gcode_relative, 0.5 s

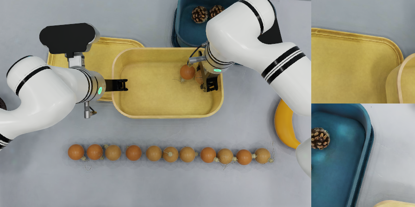R 426 -127 86, 10 0 -99, -98 -17 -10, 36. L 402 72 89, 30 -25 -92, -3 -97 25, 4. Camera 154 15 857, 26 -4 -96, -1 -100 4

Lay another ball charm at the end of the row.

T1 G91 G1 X-72.4 Y-60.1 Z52.7 A0.7 B-0.5 C-4.6 S15.2
T2 G91 G1 X0.0 Y0.0 Z0.0 A0.0 B0.0 C0.0 S0.0
